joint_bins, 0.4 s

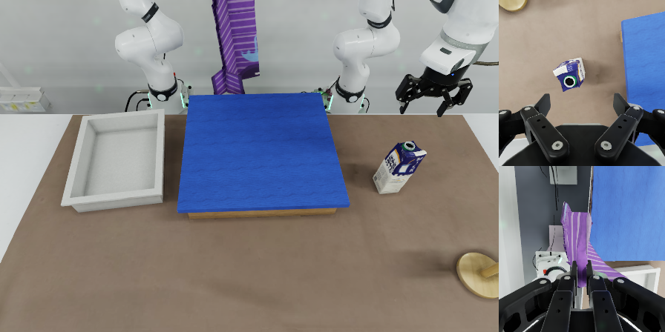R joints 28 -30 27 -84 10 60 -35, 78 -86 540, 9 0 -100, 99 7 9, 12. L joints 8 -13 -13 -106 -1 95 8, 494 394 335, 2 3 -100, -15 -99 -3, 88. Camera 1051 -45 882, -58 1 -81, 0 100 1

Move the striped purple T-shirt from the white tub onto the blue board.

126 135 124 127 114 140 118 0 128 128 128 128 128 128 128 255
